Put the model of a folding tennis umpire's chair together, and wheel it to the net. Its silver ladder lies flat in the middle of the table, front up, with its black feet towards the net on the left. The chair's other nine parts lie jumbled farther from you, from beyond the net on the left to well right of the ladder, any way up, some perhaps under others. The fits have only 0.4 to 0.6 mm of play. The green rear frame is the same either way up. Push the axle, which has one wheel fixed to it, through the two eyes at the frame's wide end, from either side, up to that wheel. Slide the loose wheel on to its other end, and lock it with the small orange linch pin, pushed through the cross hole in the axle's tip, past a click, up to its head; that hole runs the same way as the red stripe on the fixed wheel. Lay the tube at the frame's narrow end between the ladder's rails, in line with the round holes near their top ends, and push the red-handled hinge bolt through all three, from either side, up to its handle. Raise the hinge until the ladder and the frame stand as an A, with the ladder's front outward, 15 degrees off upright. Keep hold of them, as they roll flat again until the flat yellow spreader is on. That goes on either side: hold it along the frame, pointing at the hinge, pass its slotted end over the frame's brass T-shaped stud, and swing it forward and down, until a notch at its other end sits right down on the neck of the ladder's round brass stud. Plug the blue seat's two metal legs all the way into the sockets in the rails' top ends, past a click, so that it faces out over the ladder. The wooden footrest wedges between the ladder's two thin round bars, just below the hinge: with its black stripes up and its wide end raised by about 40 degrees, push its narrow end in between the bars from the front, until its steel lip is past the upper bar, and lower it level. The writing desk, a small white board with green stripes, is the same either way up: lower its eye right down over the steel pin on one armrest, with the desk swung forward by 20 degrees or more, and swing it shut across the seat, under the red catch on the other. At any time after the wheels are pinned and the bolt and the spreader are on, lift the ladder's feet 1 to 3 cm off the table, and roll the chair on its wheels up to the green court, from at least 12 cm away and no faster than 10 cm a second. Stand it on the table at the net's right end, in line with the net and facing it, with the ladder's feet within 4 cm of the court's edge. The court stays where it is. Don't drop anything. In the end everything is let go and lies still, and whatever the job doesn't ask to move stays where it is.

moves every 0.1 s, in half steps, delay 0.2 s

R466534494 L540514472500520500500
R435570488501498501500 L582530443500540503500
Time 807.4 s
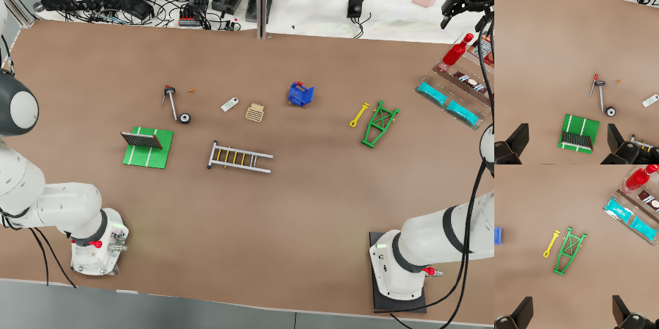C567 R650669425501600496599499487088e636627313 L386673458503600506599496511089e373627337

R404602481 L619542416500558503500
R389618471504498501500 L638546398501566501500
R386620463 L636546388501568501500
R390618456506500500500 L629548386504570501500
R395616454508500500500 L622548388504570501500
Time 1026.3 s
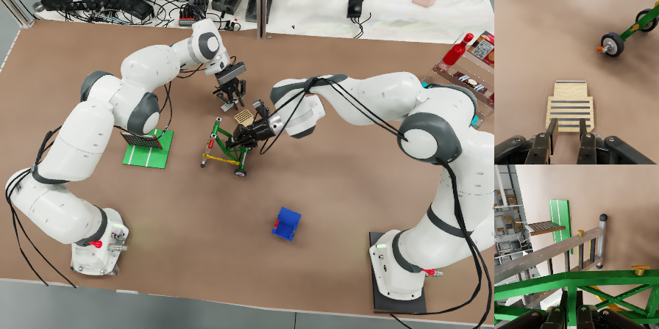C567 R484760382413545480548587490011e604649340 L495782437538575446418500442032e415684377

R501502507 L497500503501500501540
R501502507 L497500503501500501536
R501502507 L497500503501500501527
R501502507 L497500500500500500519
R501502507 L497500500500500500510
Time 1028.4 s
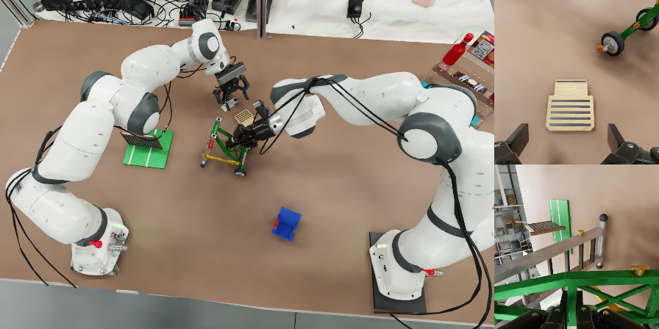C567 R484760382413545480548587490011e604649340 L495783437538576447418500442089e416684377

R501502507 L519528476
R501502507 L519526479
R501502507 L519520482
R501502507 L519518485
R501502507 L519516488
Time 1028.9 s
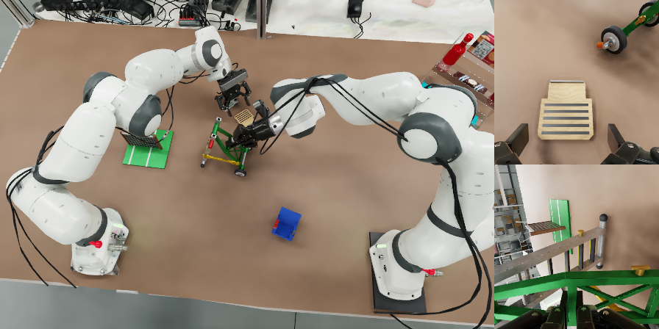C567 R484760382413545480548587490011e604649340 L497788433537576447418499443089e417684375

R501502507 L517514489
R501502507 L516514490
R501502507 L516514490
R501502507 L516512493
R501502507 L514508495
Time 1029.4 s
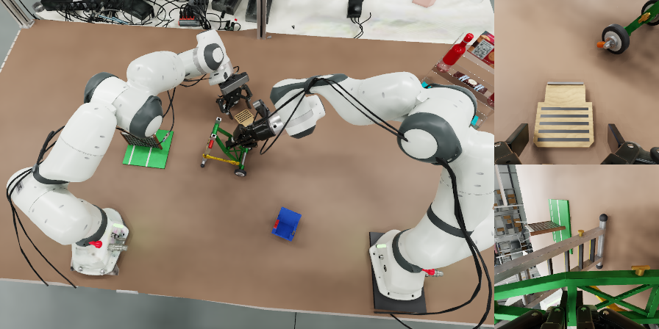C567 R484760382413545480548587490011e604649340 L498790432537576447418499442089e418684375

R501502507 L516506496
R501502507 L514506497
R501502507 L514506497
R501502507 L513506499
R501502507 L510506499
R501502507 L506506500
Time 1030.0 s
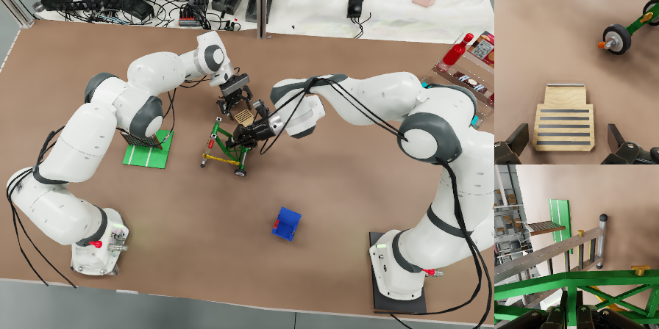C567 R484760382413545480548587490011e604649340 L499790431537576447418499442089e418684375

R501502507 L504504501
R501502507
R501502507
R501502507 L500496503
R501502507 L500496503
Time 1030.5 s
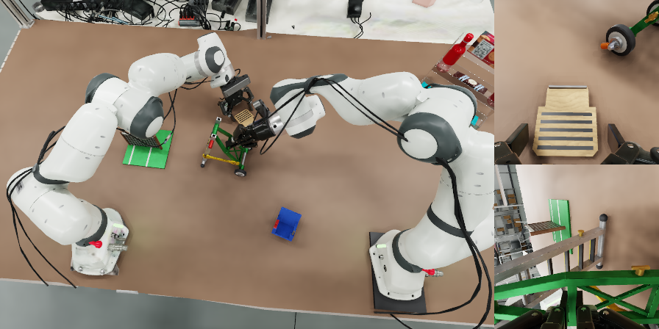C567 R484760382413545480548587490011e604649340 L500791430538575447419500442089e418685375

R501502507 L500498503
R501502507
R501502507
R501502507
R501502507
R501502507
R501502507
R501502507
R501502507
R501502507 L500500500500500500460
R501502507 L500500500500500500460
R501502507 L500500500500500500460
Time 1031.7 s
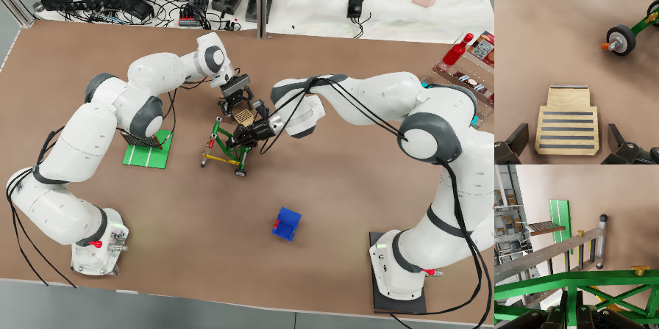C567 R484760382413545480548587490011e604649340 L500791431539575447419501441088e418685375

R501502507 L500500500500500500460
R501502507 L500500500500500500460
R501502507 L500500500500500500460
R501502507 L500500500500500500460
R501502507
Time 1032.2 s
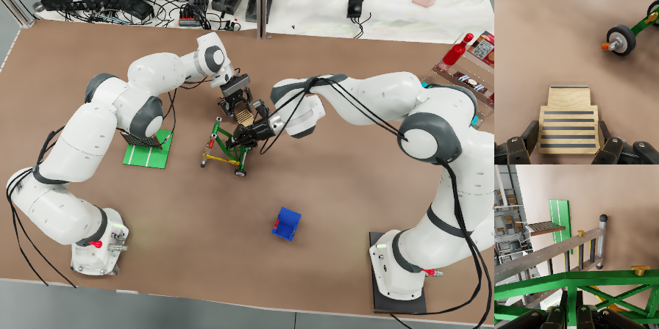C567 R484760382413545480548587490011e604649340 L500791431539575447419501441069e418684375

R501502507
R501502507
R501502507
R501502507
R501502507
R500502506
R501502507
R501502507 L499476499
R501502507 L497454500
R501502507 L466426502503494509490
R501502507 L432404502505488517490
R501502507 L388392491509480533490
R501502507 L355386476513474543490
R500502506 L347384448518468550490
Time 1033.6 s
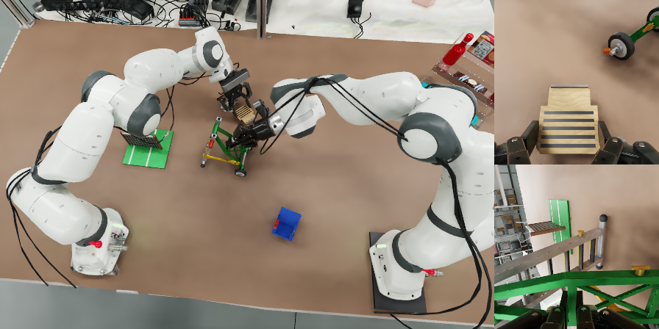C567 R484760382413545480548587490011e604649340 L498784434539577449421500439069e417679373

R500502506 L349382421522464551490
R501502507 L358380396525460551490
R501502507 L361380379526458550490
R501502507 L369382365527456546490
R501502507 L375384356528454540490
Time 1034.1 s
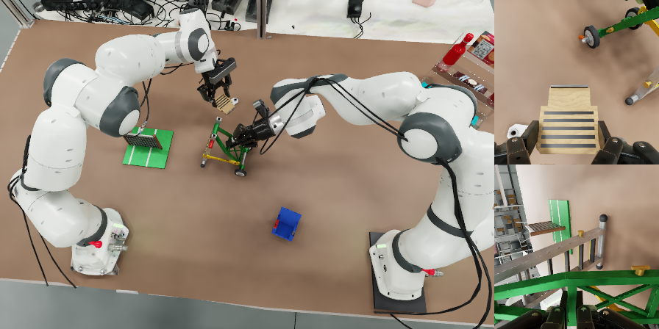C567 R484760382413545480548587490011e604649340 L476765432522592466435488425069e411652357

R500502506 L389388348531454534490
R501502507 L400390341532454530490
R501502507 L424398332532458525490
R500502506 L444406326532460522490
R500502506 L474444352525470512490
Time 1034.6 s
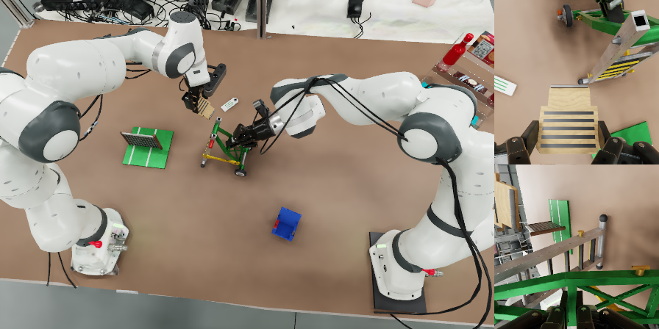C567 R484760382413545480548587490011e604649340 L459744413500599489461489408069e393629333

R500502506 L494480378518478507490
R501502507 L501514421510488504490
R501502507 L508534453504492504490
R501502507 L503532477
R500502506 L500522489
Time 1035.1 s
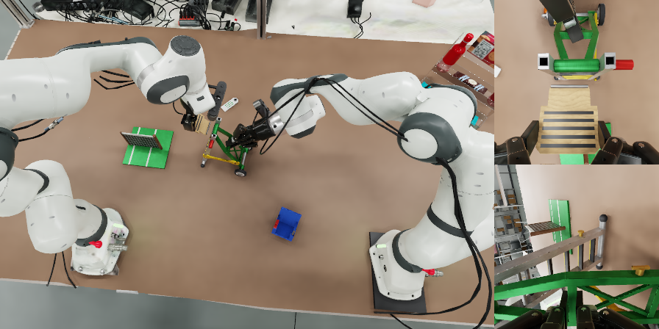C567 R484760382413545480548587490011e604649340 L458735391492600501476499403069e376624321

R500502506 L496514493
R500502506 L496508493
R500502506 L494506491
R501502507 L494506491
R501502507 L494506491
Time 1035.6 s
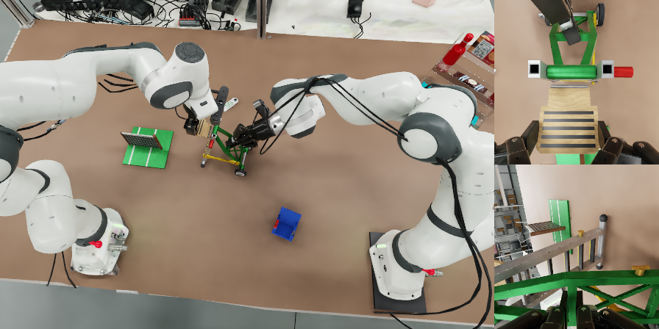C567 R484760382413545480548587490011e604649340 L459738390491600501478499403069e377624321

R500502506 L496502493
R500502506 L496500496
R501502507 L496496499
R501502507 L494494500
R500502506 L496494499
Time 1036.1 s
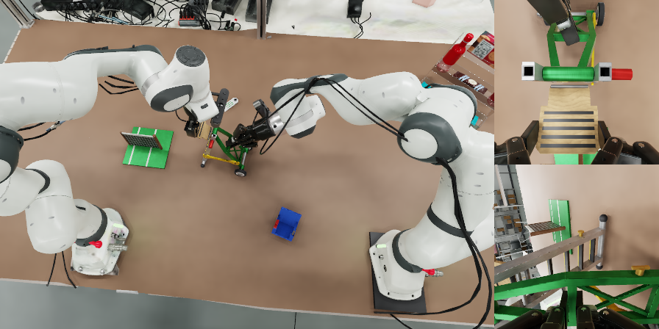C567 R484760382413545480548587490011e604649340 L459739389491600502478500402069e377624321

R500502506 L496496499
R500502506
R501502507
R501502507
R500502506
